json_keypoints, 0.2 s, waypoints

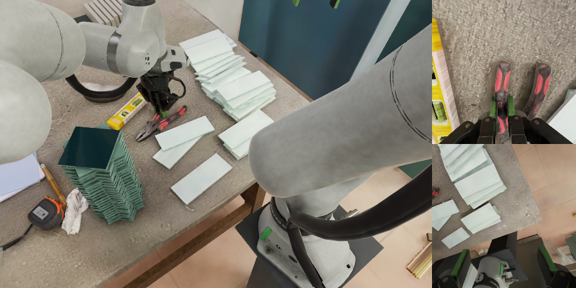R 298 -587 322, 2 15 -99, -44 -89 -15, 91. L 488 -244 15, -1 1 -100, -92 -40 0, 17. Camera -122 -1 710, 48 -35 -80, -59 -81 1
{"right": {"points": [295.8, -605.3, 440.1, 322.6, -537.6, 329.8, 274.3, -635.9, 313.3]}, "left": {"points": [489.4, -245.2, 135.0, 471.4, -251.2, 15.1, 505.0, -236.4, 14.9]}}

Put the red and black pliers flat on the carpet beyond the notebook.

{"right": {"points": [295.7, -604.9, 440.2, 322.5, -537.2, 329.9, 274.3, -635.6, 313.5]}, "left": {"points": [489.9, -244.1, 134.5, 480.2, -247.9, 14.5, 499.0, -239.8, 14.5]}}
